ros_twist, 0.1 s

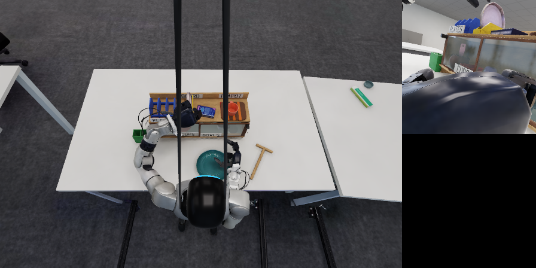R 275 -89 105, 48 85 22, 82 -53 23, 94, tips -24 27 117, -28 136 118, -53 46 56. L 379 76 281, 85 0 -52, 5 -100 7, 41, tips 10 60 124, 15 116 123, 51 52 62. Camera -139 14 1049, 46 0 -89, 4 -100 2

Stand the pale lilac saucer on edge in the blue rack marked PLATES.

right_twist: {linear: {x: 0.000, y: 0.000, z: 0.000}, angular: {x: 0.00, y: 0.00, z: 0.00}}
right_gripper: {position: 0.094}
right_thumb: {thumb_x: 0.000, thumb_y: 0.000, thumb_z: 0.000}
right_index: {index_x: 0.000, index_y: 0.000, index_z: 0.000}
right_middle: {middle_x: 0.000, middle_y: 0.000, middle_z: 0.000}
left_twist: {linear: {x: 0.000, y: 0.000, z: 0.000}, angular: {x: 0.00, y: 0.00, z: 0.00}}
left_gripper: {position: 0.038}
left_thumb: {thumb_x: 0.000, thumb_y: 0.000, thumb_z: 0.000}
left_index: {index_x: 0.000, index_y: 0.000, index_z: 0.000}
left_middle: {middle_x: 0.000, middle_y: 0.000, middle_z: 0.000}
